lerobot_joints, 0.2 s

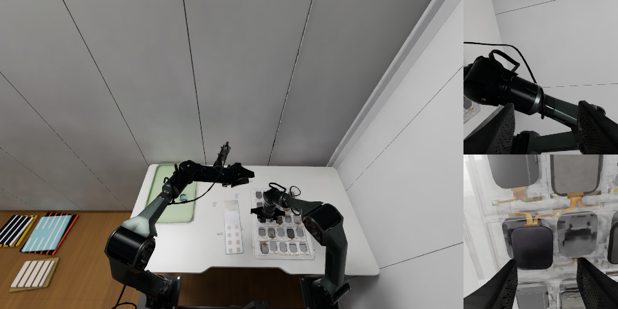R joints 30 120 -68 -1 47 36, 304 -130 35, -3 0 -100, -8 -100 1, 48. L joints -20 92 -78 -77 60 13, 313 -16 395, 12 -95 -28, -13 -29 95, 48. Camera -78 52 977, 65 0 -76, 1 -100 1
{"right_j1.pos": 29.7, "right_j2.pos": 119.7, "right_j3.pos": -68.3, "right_j4.pos": -0.7, "right_j5.pos": 47.3, "right_j6.pos": 35.6, "right_grip.pos": 48, "left_j1.pos": -20.4, "left_j2.pos": 92.4, "left_j3.pos": -77.9, "left_j4.pos": -76.7, "left_j5.pos": 60.4, "left_j6.pos": 12.7, "left_grip.pos": 48}

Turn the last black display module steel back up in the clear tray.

{"right_j1.pos": 30.1, "right_j2.pos": 118.9, "right_j3.pos": -68.9, "right_j4.pos": -1.2, "right_j5.pos": 47.2, "right_j6.pos": 35.9, "right_grip.pos": 48, "left_j1.pos": -20.4, "left_j2.pos": 92.4, "left_j3.pos": -77.9, "left_j4.pos": -76.7, "left_j5.pos": 60.4, "left_j6.pos": 12.7, "left_grip.pos": 47}
